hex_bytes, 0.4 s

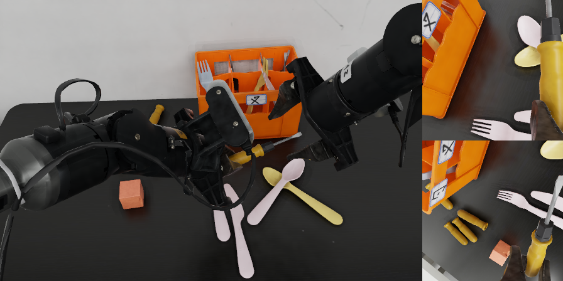R 91 377 339, -44 85 30, 37 47 -80, 55. L 9 425 329, 52 73 43, 36 27 -89, 17. Camera 557, -3 75 66, 100 4 0

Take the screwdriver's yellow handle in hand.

7F87F68018147FE8027108038087ED7F8807805FFF
